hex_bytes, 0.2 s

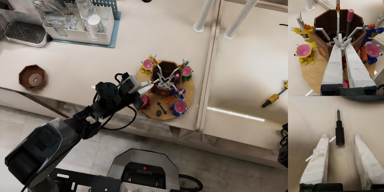R 653 925 139, 65 58 49, 61 0 -79, 34. L 16 724 250, 77 34 54, 57 1 -82, 10. Camera 935, 0 96 28, 100 0 0

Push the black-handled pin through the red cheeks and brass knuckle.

80A7FB7F8800800800A54800800800800800800FFF
